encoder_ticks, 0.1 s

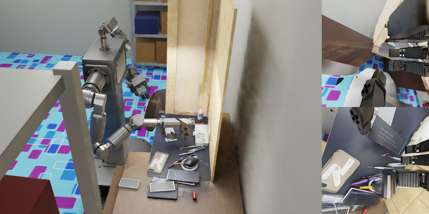R joints -101 86 -143 119 126 42 25, 428 -171 77, 6 -10 -99, -99 12 -7, 104, tips -59 -37 150, -98 -162 147, -64 -168 144, -6 -90 64. L joints -35 -51 -94 130 -133 -47 -40, 181 204 111, 22 -2 -98, 71 -68 17, 21, tips -57 92 118, -57 116 114, -34 141 123, -11 105 31. Camera 494 -1623 1291, -8 82 -56, 99 10 0
904,3022,423,3397,3485,2521,2335,104,-59,-37,150,-98,-162,147,-64,-168,144,-6,-90,64,1646,1469,976,3531,533,1514,1598,21,-57,92,118,-57,116,114,-34,141,123,-11,105,31

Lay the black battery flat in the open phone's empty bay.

909,3044,415,3379,3475,2524,2333,102,-59,-36,150,-98,-162,147,-64,-168,144,-6,-90,64,1646,1469,976,3531,533,1514,1598,22,-57,93,118,-57,115,114,-34,141,123,-11,105,31
